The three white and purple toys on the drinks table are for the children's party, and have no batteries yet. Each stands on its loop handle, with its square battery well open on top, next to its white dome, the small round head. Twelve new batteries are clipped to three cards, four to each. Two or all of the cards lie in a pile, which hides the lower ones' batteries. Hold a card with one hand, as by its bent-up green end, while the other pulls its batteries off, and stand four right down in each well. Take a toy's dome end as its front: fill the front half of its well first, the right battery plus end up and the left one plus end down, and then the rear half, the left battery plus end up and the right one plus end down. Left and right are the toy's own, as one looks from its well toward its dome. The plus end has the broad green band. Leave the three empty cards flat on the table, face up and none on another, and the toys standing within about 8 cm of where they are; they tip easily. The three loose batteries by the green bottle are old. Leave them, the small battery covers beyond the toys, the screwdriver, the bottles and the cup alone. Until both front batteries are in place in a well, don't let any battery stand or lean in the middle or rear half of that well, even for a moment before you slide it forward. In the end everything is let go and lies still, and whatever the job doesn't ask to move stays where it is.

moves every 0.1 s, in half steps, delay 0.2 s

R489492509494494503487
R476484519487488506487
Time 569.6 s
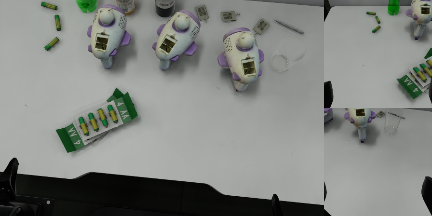C575 R569652249500553585600494503101 L416654265503556583600500496102

R454472539477478511482
R438462555471468513488
R418460576466462518481
R406462591462460520487
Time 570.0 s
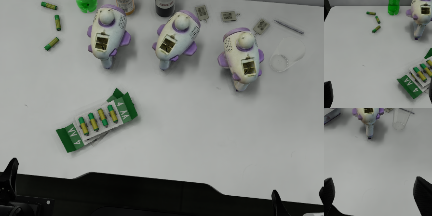C575 R565651252492561579599499511080 L416654265503556583600500496102

R395474604460462523481
R390486611460464523487
R386506613462468522481
R384518612462470520487
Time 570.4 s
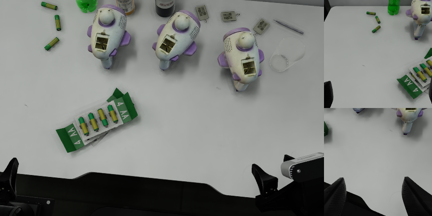C575 R550646266469576558594515530056 L416654265503556583600500496102

R383536604464472520482
R384548597466476520488
R385568589466478518486
R386574581468480518492
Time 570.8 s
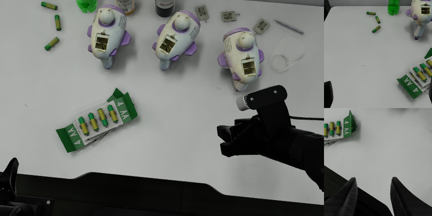C575 R531651284453582531586534539032 L416654265503556583600500496102

R389586571470484515500
R390594563469486513500
R395602552471488513500
R398610546473488513500
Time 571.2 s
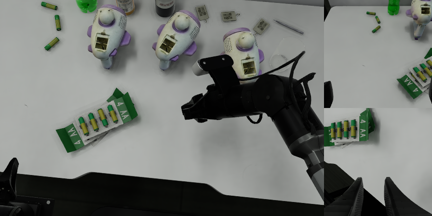C575 R514665296444582509578549538021 L416654265503556583600500496102

R409608532475490511500
R418602523477492511500
R435580515483496508500
R451564512489496505500
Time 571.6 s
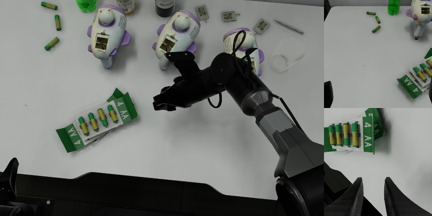C575 R498684302439579491573560533021 L416654265503556583600500496102

R471534507494498505500
R483514506
R491502505
R492498505
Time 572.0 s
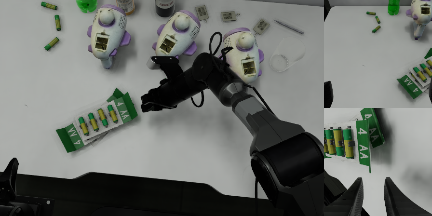C575 R492694303438577485572564529021 L416654265503556583600500496102

R494498505
R494500505
R496500502
hold
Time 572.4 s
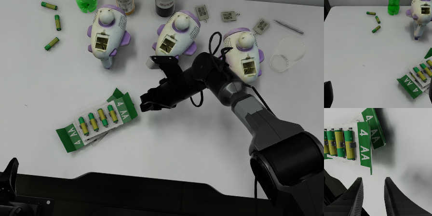C575 R491694304437576485571564529021 L416654265503556583600500496102

hold
hold
hold
R490508499
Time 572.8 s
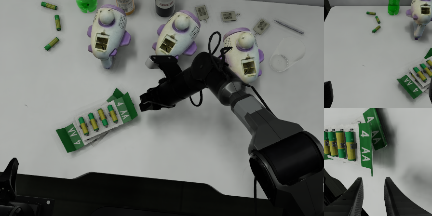C575 R491694304437576485571564530021 L416654265503556583600500496102

R482516498502500502500
R473524497
R472526497502498502500
R473528495
R475528497
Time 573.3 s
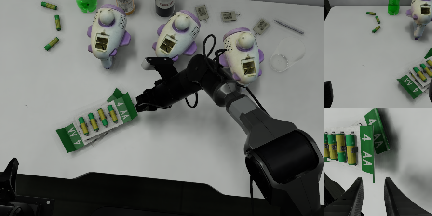C575 R487697304436576486570565531021 L416654265503556583600500496102

R476528499
R477526496
R479522496
R479518496
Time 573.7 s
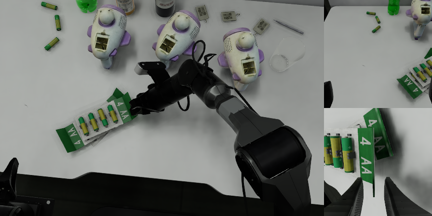C575 R483702303436576485570565531021 L416654265503556583600500496102

R486512498500500502493
R490508499500500502493
R494502501
hold
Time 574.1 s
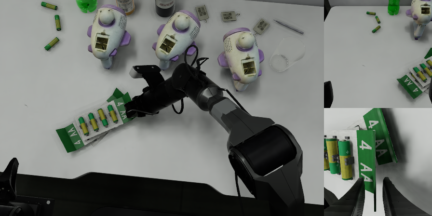C575 R480705302436575485569565531017 L416654265503556583600500496102

hold
hold
hold
R500500500500502498485
R500500500500502498485
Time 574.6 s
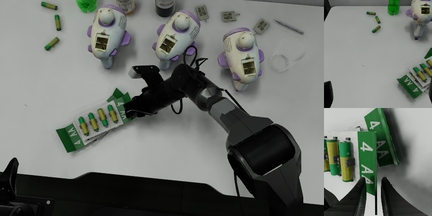C575 R480705302436575485569565531015 L416654265503556583600500496102

hold
hold
hold
hold
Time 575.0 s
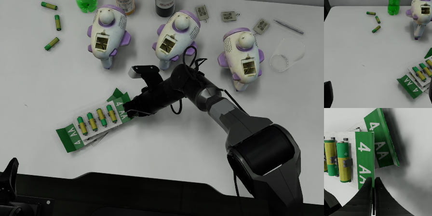C575 R479705302436575486570565531001 L416654265503556583600500496102

R502482500
R502466500
R507450491512508499499
R510436483524518497499
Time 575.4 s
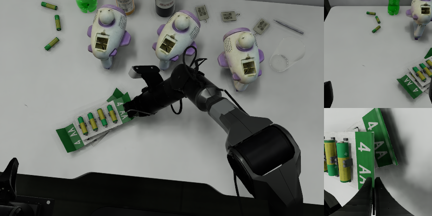C575 R480705302437576486570564530001 L416654265503556583600500496102

R519434474536528496499
R527440473544534495499
R535448474548538495499 L513496511494506497480
R540452477550538494499 L525490521485512494480
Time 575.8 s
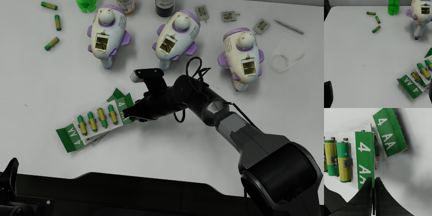C575 R482696298438579501575558532001 L416654265503556583600500496102

R542458481552536496499 L551486543473522489471
R544460483552536496499 L571478560468528483480
R549466485556532494499 L599486577460532480471
R549468487557530492499 L618496585456534481480
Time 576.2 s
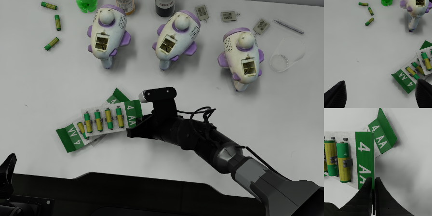C575 R488690293445576533583546532001 L420654269510566575599497489068

R549470490557528490499 L634516582452530483471
R549470492559524489499 L643532575452526487480
R548474495561522485499 L646552560453522491487
R546476495561520483499 L644564550455518495500
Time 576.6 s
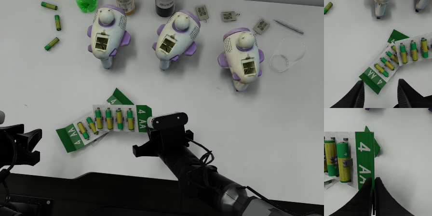C575 R494687289456565562590531531001 L438655281528582550595485473030

R538480498557516484499 L633572533462514498500
R536490498550514482499 L621574523466512500500
R526494501540510483499 L596562511474508501500
R520496502533508486499 L577550505480504500500
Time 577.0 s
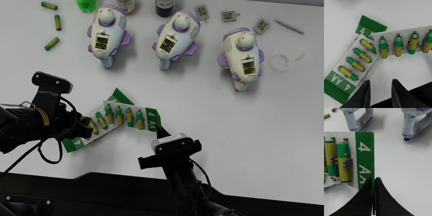C575 R500684287467546582594512531001 L460668289531592523592477467022

R514496502521506492499 L547528503490502497500
R512498503511504495499 L527510503
R510498503506504497499 L514498502
R510498503 L510496503
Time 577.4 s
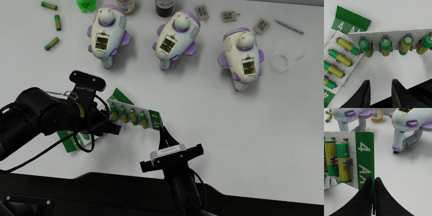C575 R502684287472535589595501530001 L470676289530595512591475466022

R510498503 L510496503
R508498503 L510498503
R506498501 L508498503
R504500502 L506498501
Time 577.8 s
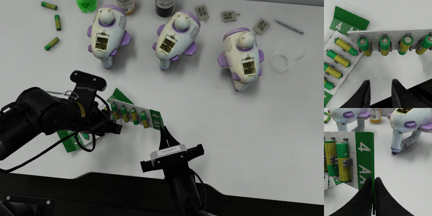C575 R502683287473534590596500529001 L471676289531594512591474467022

hold
hold
hold
hold
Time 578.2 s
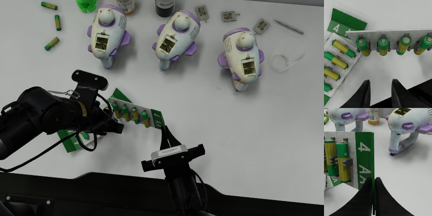C575 R503683287474533590596499528001 L472676290532594512591474467022

L506498521500496498500
L515494541
L522498552502494496500
L522506554504494496500
L512508535
L504504518
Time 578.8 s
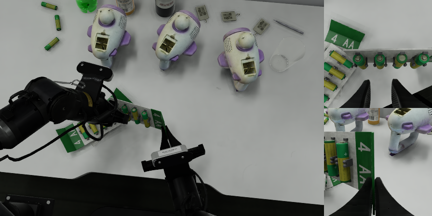C575 R503683287474533590596499528001 L475676295533593513591472469022

L499500508
L496498504
L496500504
L496500502
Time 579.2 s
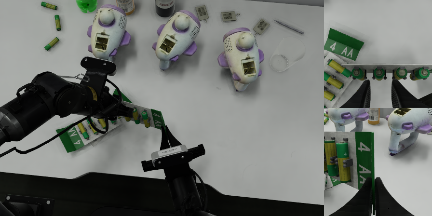C575 R503683287474533590596499528001 L476677298534593514591471470022

L496500502
hold
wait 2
L504514504
L511528505
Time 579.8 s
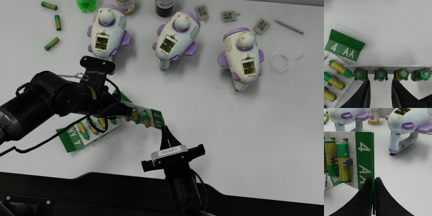C575 R503683287474533590596499528001 L476676298534593514591472469022

L512538503
L511542495
L507538489
L506532485
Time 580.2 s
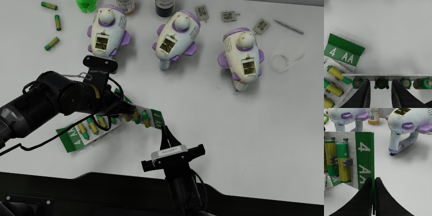C575 R503683287474533590596499528001 L477680300534593515591471470022

L505522489
L503514492
L501510494
L501508494
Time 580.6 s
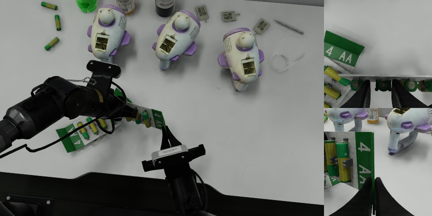C575 R503684287474534590596499528001 L478683299534593515591471470022

L501508494
L501508494
L501508494
L500504496
hold
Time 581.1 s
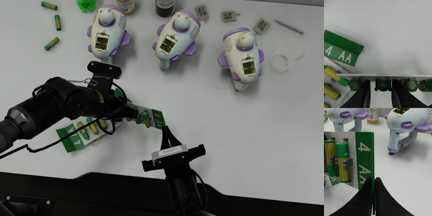C575 R503684288474534590596499528001 L478684299534593515591471470022

hold
hold
L500500498498500500478
L500500498498500500478
